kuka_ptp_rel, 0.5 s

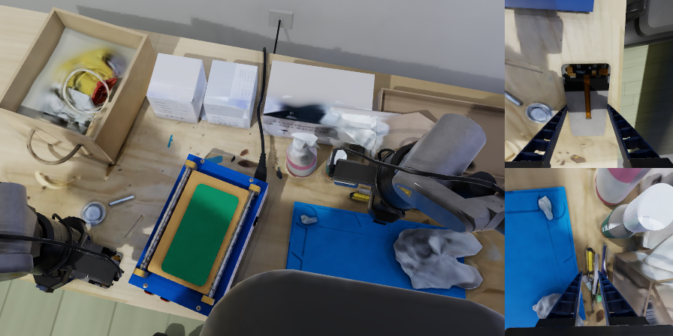R joints -56 -55 64 -100 118 -74 64, 376 -181 49, 9 3 -100, 99 -7 9, 29. L joints -61 92 -110 -125 -129 -37 -57, 167 374 14, 0 0 -100, -99 14 0, 72. Camera 131 23 848, 31 5 -95, 17 -99 0

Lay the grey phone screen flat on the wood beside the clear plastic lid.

R: GRIP(28.3)
L: PTP_REL {A1 8.31, A2 0.43, A3 9.56, A4 0.06, A5 0.86, A6 -2.22, A7 2.65}
L: GRIP(61.5)
